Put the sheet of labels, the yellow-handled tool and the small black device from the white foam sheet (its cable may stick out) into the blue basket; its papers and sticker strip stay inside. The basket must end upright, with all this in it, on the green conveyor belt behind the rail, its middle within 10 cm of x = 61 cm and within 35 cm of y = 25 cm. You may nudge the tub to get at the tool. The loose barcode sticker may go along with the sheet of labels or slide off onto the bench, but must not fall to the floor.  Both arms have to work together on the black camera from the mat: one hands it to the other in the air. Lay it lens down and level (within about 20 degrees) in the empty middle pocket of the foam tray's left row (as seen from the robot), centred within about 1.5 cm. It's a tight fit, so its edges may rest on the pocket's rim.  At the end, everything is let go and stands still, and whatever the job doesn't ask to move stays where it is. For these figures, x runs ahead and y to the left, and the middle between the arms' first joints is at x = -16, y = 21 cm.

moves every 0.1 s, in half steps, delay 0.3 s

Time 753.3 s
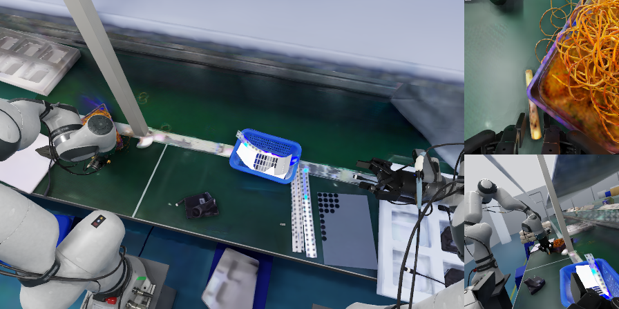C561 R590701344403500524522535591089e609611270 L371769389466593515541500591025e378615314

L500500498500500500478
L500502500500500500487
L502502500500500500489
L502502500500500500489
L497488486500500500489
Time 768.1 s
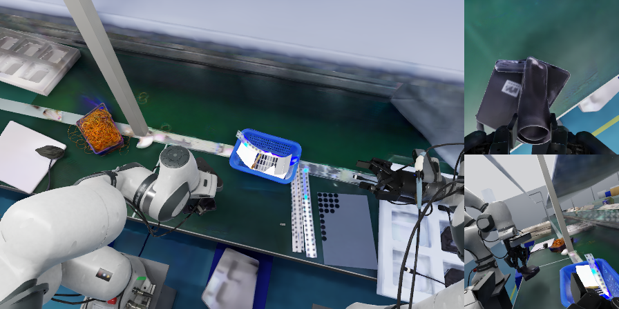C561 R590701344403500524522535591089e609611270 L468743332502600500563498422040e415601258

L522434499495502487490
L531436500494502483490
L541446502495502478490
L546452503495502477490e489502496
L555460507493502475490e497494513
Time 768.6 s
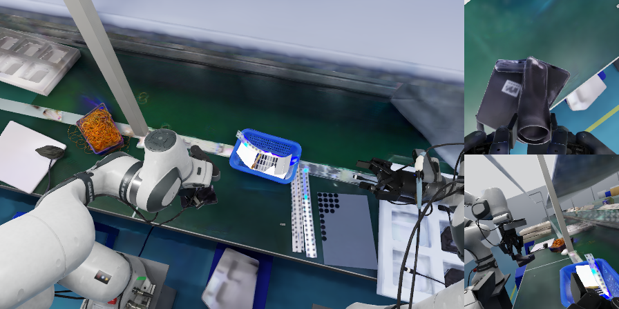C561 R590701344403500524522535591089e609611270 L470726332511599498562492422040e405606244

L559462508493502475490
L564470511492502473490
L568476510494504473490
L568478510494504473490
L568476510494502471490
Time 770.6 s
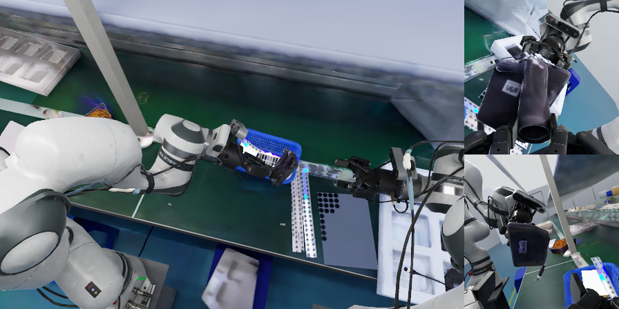C561 R574703346403500524522535591089e604609269 L533700342590536477510430429040e418599285

R476502503 L541490512495500477490
R486500503 L522498510498500488490
R492500502 L518488506499500488490
R492500500 L517486503499500488490
R488500501 L519494504499500488490
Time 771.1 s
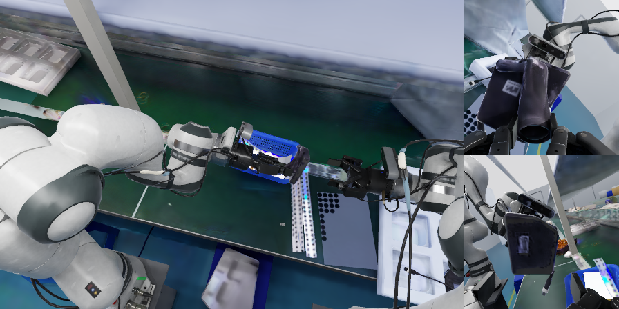C561 R568704347403500524522535591089e603608269 L544699344596515476494427432040e427602296

R488500501 L518494506500500490490
R492498500 L517490505498500490490
R492500500 L517494505498500490490
R492500502 L517494505500500490490
R492500502 L513494503500500492490
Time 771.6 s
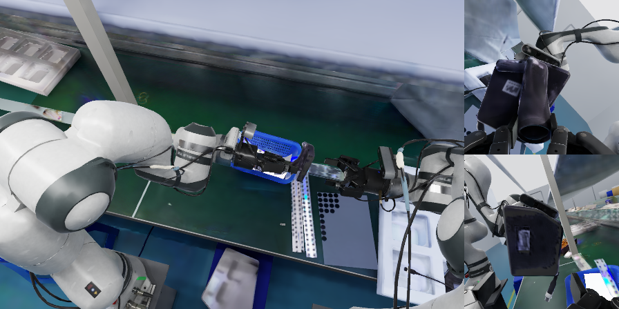C561 R566704347403500524522535591089e602608269 L548697345597506476488427433040e430604300

R494500499 L507494503
L502494502
L500496502
L500496502
L500496502
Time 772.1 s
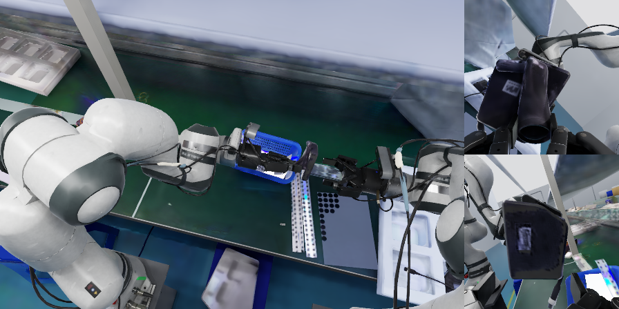C561 R565704348403500524522535591089e601608269 L551697346597501475484427433040e433605303

hold
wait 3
R495500503
R489502504
R488502502
R490502502
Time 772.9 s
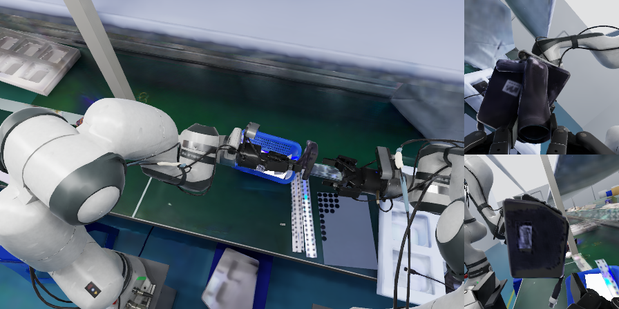C561 R565704348403500524522535591089e601607268 L551696346597500476483427433040e433605303

R490500502
R490500502
R488502502
R489502504
R488502502
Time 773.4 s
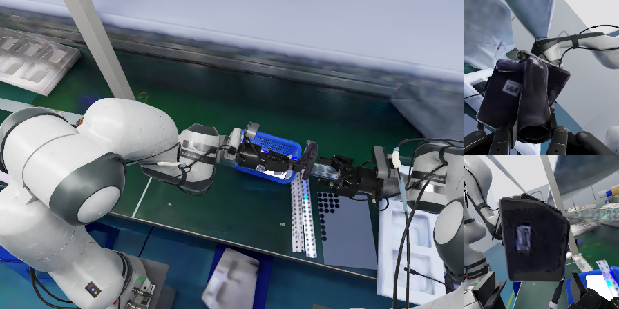C561 R562704348403500524522535591089e600607269 L551696346597500476483427433040e433605303

R488502502
R491500504
R491500504
R488500502
R488502502
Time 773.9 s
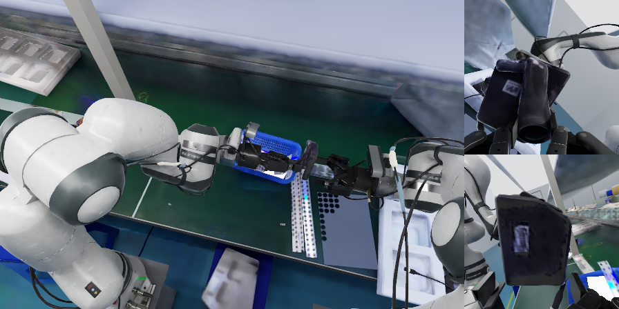C561 R559705349403500524522535591089e600607269 L551696346597500476483427433040e433605303

R490502502
R490500502
R488500502
R488500502
R488500502
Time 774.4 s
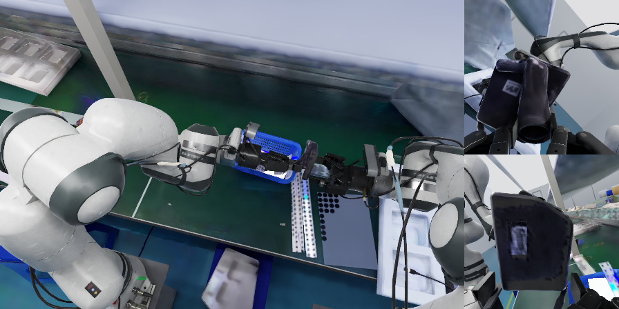C561 R556705350403500524522535591089e599607269 L551696346597500476483427433040e433605303

R489500504
R490500502
R488502502
R488500502
R490500502
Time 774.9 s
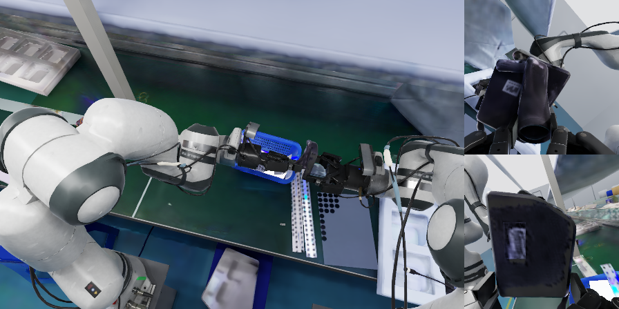C561 R553705351403500524522535591089e598607269 L551696346597500476483427433040e433605303

R496500501
hold
R502500500500500500460
R500500500500500500460
R500500500500500500460
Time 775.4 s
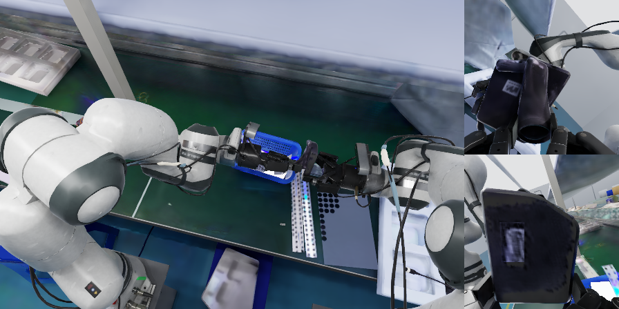C561 R551705351403500524522535591089e597607269 L551696346597500476483427433040e433605303

R500498500500500500460
R500498500500500500460
R500500500500500500460
R500500498
R500500498
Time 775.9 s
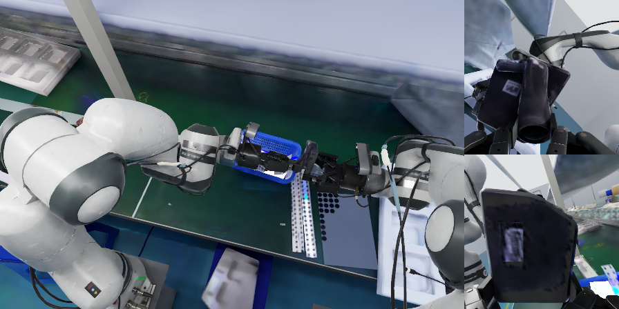C561 R551705351403500524523535591083e597607269 L551696346597500476483427433040e433605303

L500500500500500500522
R498500500 L500500500500500500522
L500500500500500500522
L500500498500500500516
R526498497 L477500505500500500507
R549500490 L453500510
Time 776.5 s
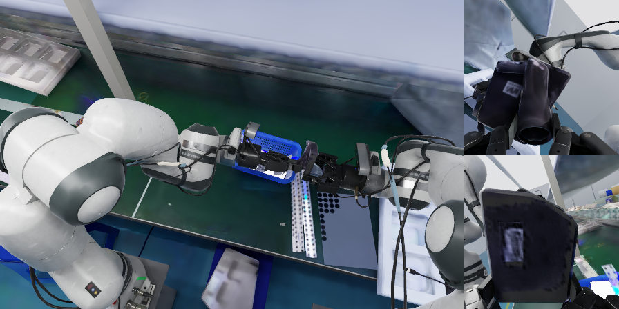C561 R551705351403500524523535591083e597607269 L551696346597500476483428433051e433605303

R564502482501498496490 L435500514498500500500
R558506484500498490490 L439500511497500503500
R554512484500498482490 L441504512493500508527
R559516481501498475490 L436504518490498512527
R563518479500498471490 L433508520487496515524
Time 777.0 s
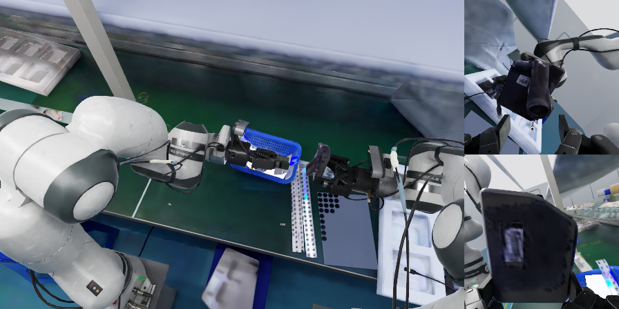C561 R561705349403503525524534591083e599607267 L541697349597500476484427434062e429604302

R561518479498498472490 L434510516485496517515
R559520479498498472490 L436512518483498518506
R561520479500496471490 L435510520483498518500
R563520479500496471490 L435512520485496517500
R561518479498496472490 L436512518485496517500
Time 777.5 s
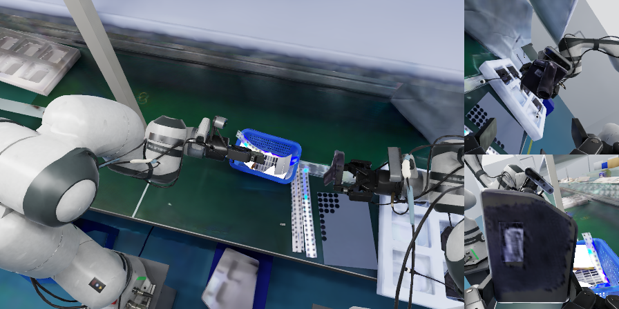C561 R577710344406526523530527591083e599604259 L525699354597510479496418442089e422602298

R561520479498496472490 L436510516485496517500
R561520479498496472490 L435510520485496517500
R561518481498496472490 L434512518485494515500
R563518479498496472490 L436512516485492515500
R563516479498496472490 L435512514485492517500
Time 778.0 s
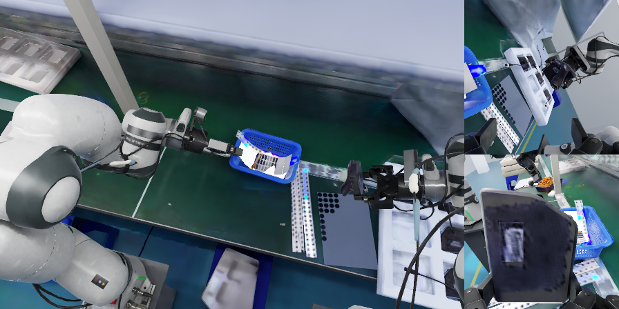C561 R593715338416550520533519592083e598601252 L508702360595523481512412455089e416600295

R563516479498494472490 L435510514485492517500
R563514479498494472490 L434510516485492515500
R563514479498494472490 L433514514487492515500
R565512478498494470490 L433512514487492517500
R563512479496494470490 L433510514487490517500
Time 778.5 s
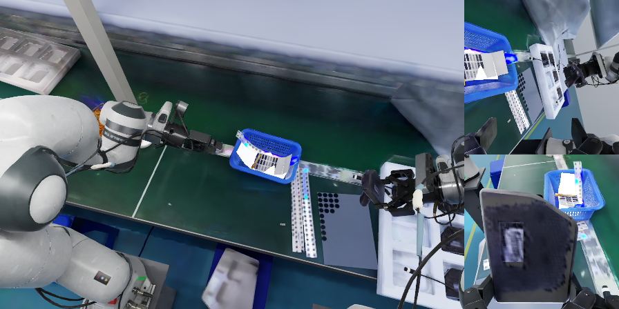C561 R610720333431571517533510594083e597600246 L491706366593534485529409470089e412599291

R563510479496494470490 L433510514487490515500
R565512478496494472490 L435512512485490515500
R565514478496494472490 L435512512485490517500
R563514479496494472490 L433510514487488517500
R563518479496494470490 L433510514487488515500
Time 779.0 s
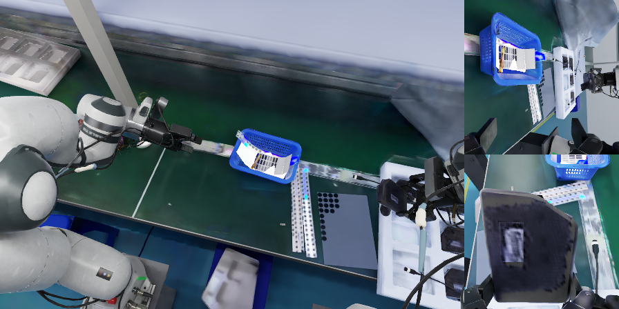C561 R628723327452587511530504595083e595599242 L473710370588546488544411485089e409599288

R563520479496494470490 L433512512487490515500
R561524479494494473490 L435512514487490515500
R559526481495494475490 L433514514487488515500
R560532483495492475490 L433514512489486515500
R560536483495492475490 L433512512489486515500
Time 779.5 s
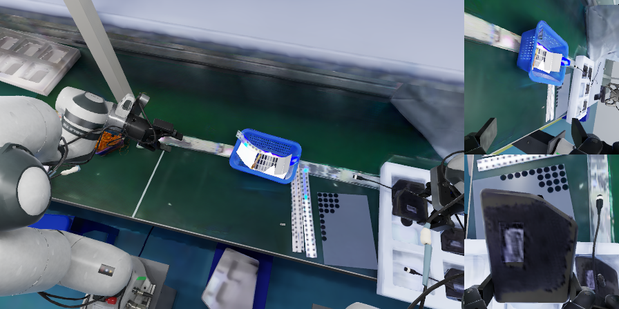C561 R645727322476597506525500597083e594599241 L455713374582557491557418501089e406599287

R546542486493496479490 L441510510489488515500
R533540491497498484490 L451510508490492512500
R524536497498496490490 L461508508494492509500
R516518499499498494490 L476506503497496505500
R508516500 L480504502497496505500
